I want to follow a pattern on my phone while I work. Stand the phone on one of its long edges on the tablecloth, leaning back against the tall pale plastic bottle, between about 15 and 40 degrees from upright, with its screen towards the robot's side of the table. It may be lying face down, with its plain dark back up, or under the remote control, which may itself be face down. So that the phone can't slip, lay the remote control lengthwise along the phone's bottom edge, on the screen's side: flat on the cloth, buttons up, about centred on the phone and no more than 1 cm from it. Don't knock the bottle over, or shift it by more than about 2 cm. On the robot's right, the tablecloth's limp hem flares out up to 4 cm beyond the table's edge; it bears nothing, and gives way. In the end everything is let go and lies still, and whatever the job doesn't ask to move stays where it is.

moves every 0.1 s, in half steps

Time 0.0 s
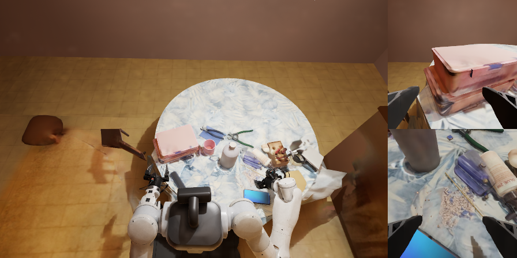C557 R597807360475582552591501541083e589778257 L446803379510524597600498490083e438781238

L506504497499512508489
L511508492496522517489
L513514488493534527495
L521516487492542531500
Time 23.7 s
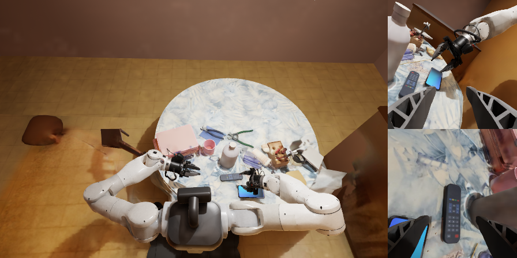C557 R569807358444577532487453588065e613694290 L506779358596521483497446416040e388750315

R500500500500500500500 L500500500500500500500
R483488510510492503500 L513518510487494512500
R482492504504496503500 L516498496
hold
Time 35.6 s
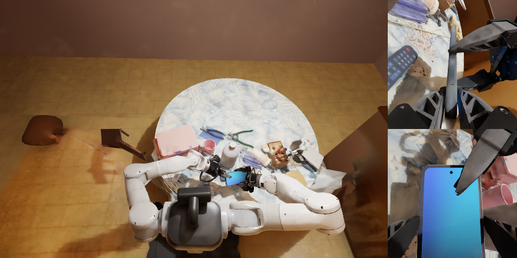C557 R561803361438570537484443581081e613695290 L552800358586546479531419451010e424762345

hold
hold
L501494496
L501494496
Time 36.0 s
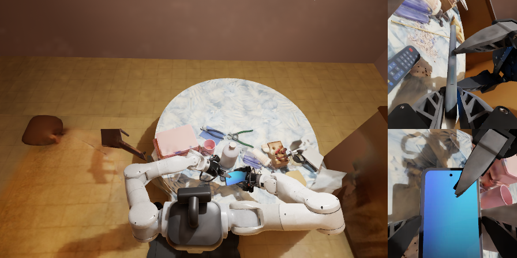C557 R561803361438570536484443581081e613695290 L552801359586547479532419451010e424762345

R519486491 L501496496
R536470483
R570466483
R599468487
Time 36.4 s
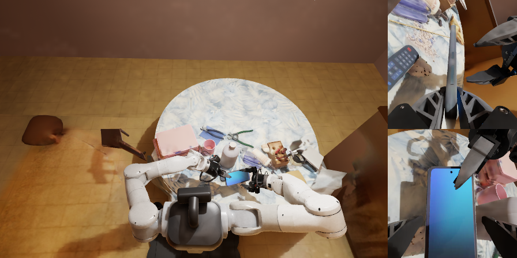C557 R570797358437569536484443581081e610689287 L552801358586547479532419451010e424762345

R616474493 L496504513512504500491
R620478494 L493510525522508501491
R619482497 L489520542534512502491
R613484497 L486526550542514500491
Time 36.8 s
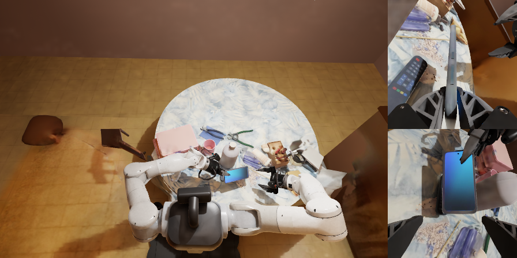C557 R590792356437569536484443581081e609688285 L551802363585550481528428436010e424760346

R591488498 L485528554544516500491
R570492499 L485528556547516502491
R538498499 L485532558547516502491
R509490511506500503500e519558447 L485534556546516500491
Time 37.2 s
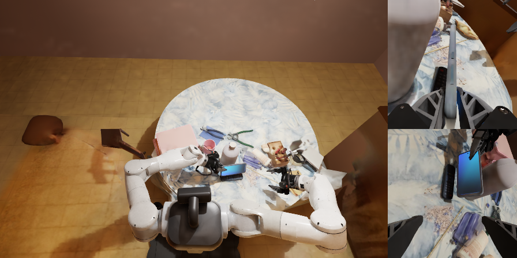C557 R604790355439570536483444581081e613698276 L547809375583555490517458411010e425756348

R501494508 L486544548538512501491
L489550538531510502491
L495548521516506502491
L497540510e509524493
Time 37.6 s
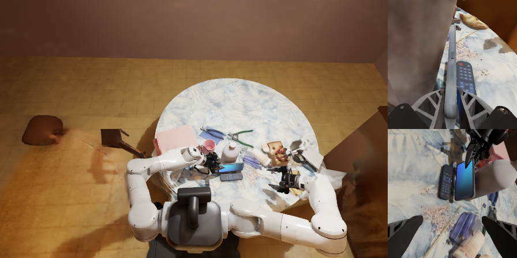C557 R604790356438569537484443580081e613700274 L545818381582557494511475404010e427756349

L499532504498500500491e507526493
Re503514490 L501522504494498499491
Re502516488 L501512506488498498491
R501498504 L500508502481498496491
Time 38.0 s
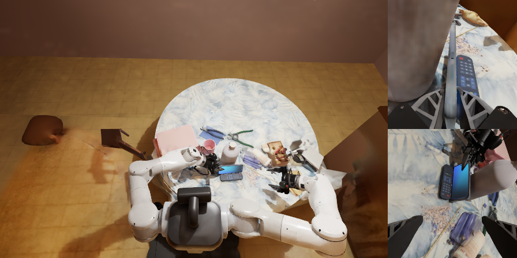C557 R604790356438570537484443580081e614702273 L545822380582556491510469405010e429760348

L501508506486498498491
L501506504488498500491
L501502504492500499491
L501500506
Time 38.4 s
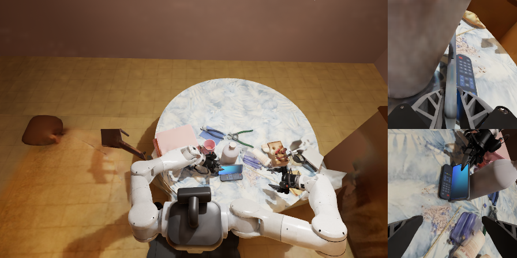C557 R604790356438570537484443581081e614702273 L545824381583554486510460409010e431761348

L501500504
hold
hold
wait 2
L503504504
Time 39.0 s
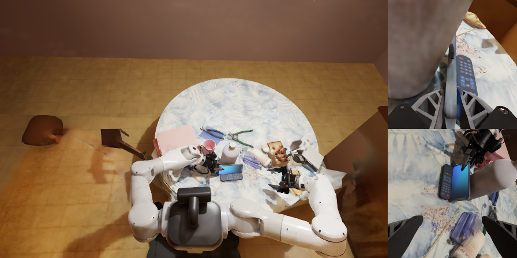C557 R604790356438570537484443581081e614702273 L545824381583554486510460409010e431761348

L506506503
L504508501
L502508500
L500510500
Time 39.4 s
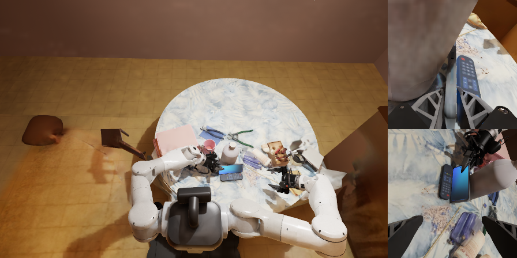C557 R604790356438570537484443581081e614702273 L546824382583554486510460409010e432761348

L500510498
L498510498
L498514498
L498516498
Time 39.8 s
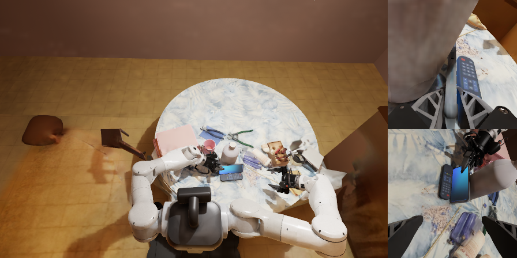C557 R604790356438570537484443581081e614702273 L547825382584553486510460409010e433761348

L500500500500500500491
L500500500
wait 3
L500500500
hold
hold
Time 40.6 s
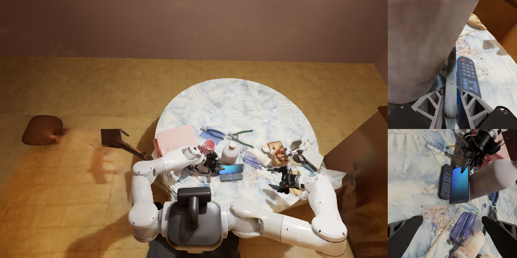C557 R604790356438570537484443581081e614702273 L547825382584553486510460409010e433761348

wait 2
L500500500500500500516
L500500500500500500516
L500500500500500500512
hold
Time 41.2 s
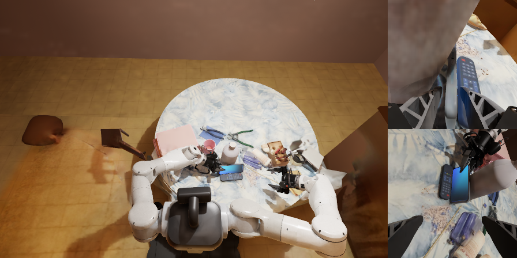C557 R604790356438570537484443581081e614702273 L547825382584553486510460409025e433761348

hold
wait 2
L484490502
L468482504
L451470510
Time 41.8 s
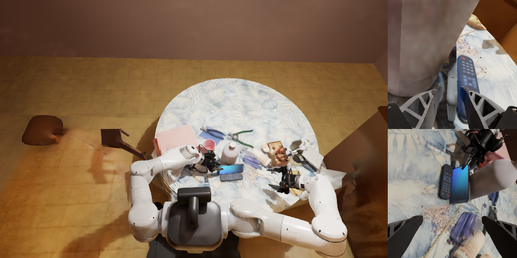C557 R604790356438570537484443581081e614702273 L542822383584553486510460409025e429760348

L445462509
L442456506
L443456499
L460460489
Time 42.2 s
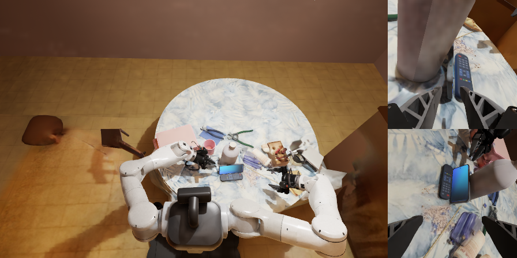C557 R604790356438570537484443581081e614702273 L532815384584553486510460409025e419755346

L473464481
L490478485e480504486
L497492496e493508493
hold
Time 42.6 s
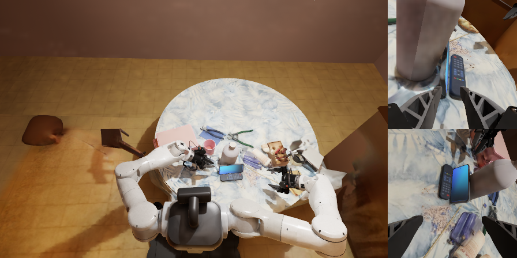C557 R604790356438570537484443581081e614702273 L529810382584553486510460409025e415754343

hold
hold
hold
hold
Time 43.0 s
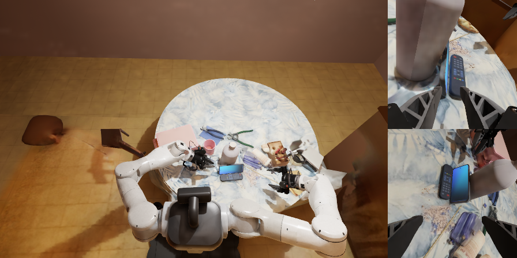C557 R604790356438570537484443581081e614702273 L529810381584553486510460409025e415754343

hold
hold
hold
hold
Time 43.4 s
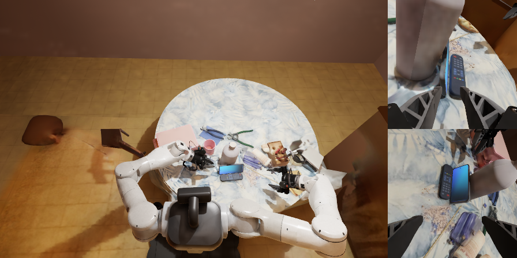C557 R604790356438570537484443581081e614702273 L529810381584553486510460409025e415754343

hold
hold
hold
hold
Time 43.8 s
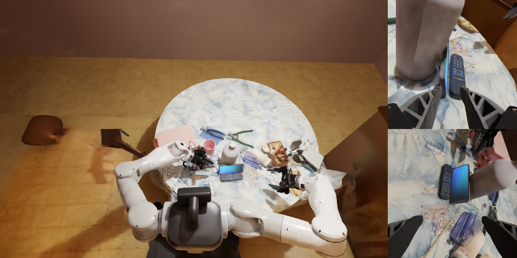C557 R604790356438570537484443581081e614702273 L529810381584553486510460409025e415754343

done
